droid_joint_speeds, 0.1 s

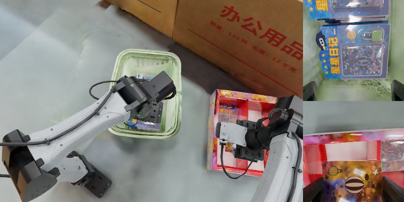R joints 2 115 112 -89 -10 -113, 373 -161 162, -4 17 -99, 91 42 3, 64. L joints -16 88 76 -71 -7 -42, 285 139 148, 14 10 -99, 45 -89 -2, 81. Camera 148 2 783, 28 20 -94, 58 -81 0

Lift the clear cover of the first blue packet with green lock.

[0.00, 0.02, 0.01, -0.02, 0.02, -0.01, 0.40, -0.01, 0.03, 0.00, 0.02, 0.00, 0.00, 0.18]
